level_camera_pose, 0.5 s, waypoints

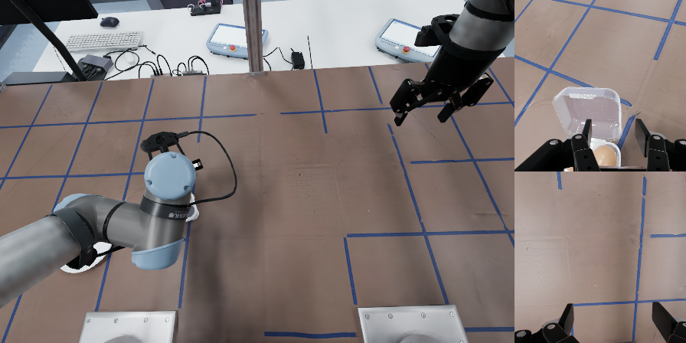R 333 404 296, 6 99 -14, 100 -6 1, 88. L -266 564 261, -37 84 41, 88 16 46, 52. Camera 694, -5 91 42, 100 5 0
R583601324506599486600494501088 L433641315463584541588516546052

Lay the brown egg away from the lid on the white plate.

L426644288450562560577500564052
